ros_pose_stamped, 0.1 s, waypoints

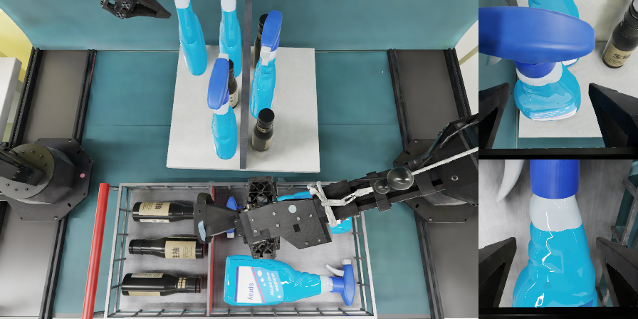R -85 -50 76, 16 -16 -97, 99 4 16, 61. L 305 151 268, 0 -76 -65, -100 3 -3, 63. Camera -140 5 688, 28 1 -96, 0 -100 0
right_pose: {position: {x: -0.0852, y: -0.0504, z: 0.0757}, orientation: {x: 0.693, y: 0.712, z: -0.002, w: 0.114}}
right_gripper: {position: 0.0608}
left_pose: {position: {x: 0.3054, y: 0.1509, z: 0.2684}, orientation: {x: 0.627, y: -0.657, z: 0.300, w: 0.290}}
left_gripper: {position: 0.0634}

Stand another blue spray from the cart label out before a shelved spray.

right_pose: {position: {x: -0.0812, y: -0.0519, z: 0.0637}, orientation: {x: 0.694, y: 0.712, z: -0.002, w: 0.112}}
right_gripper: {position: 0.0614}
left_pose: {position: {x: 0.3052, y: 0.1500, z: 0.2680}, orientation: {x: 0.629, y: -0.658, z: 0.296, w: 0.290}}
left_gripper: {position: 0.0637}
